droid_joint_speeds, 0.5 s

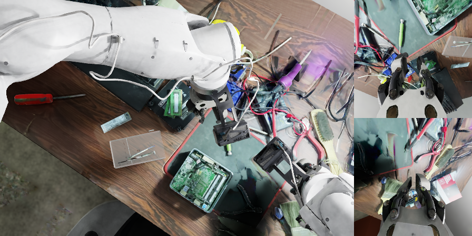R joints -3 -42 -15 -105 -39 -9 58, 437 -178 79, 33 9 -94, 93 -19 31, 9. L joints -8 -74 32 -67 62 -57 2, 435 70 79, -16 -21 -97, -78 63 -1, 22. Camera 221 20 894, 20 13 -97, 54 -84 0

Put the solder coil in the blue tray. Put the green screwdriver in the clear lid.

[-0.08, 0.08, 0.05, 0.10, -0.03, 0.09, -0.04, 0.92, -0.01, -0.36, 0.24, 0.35, 0.25, 0.05, 0.53, 0.83]
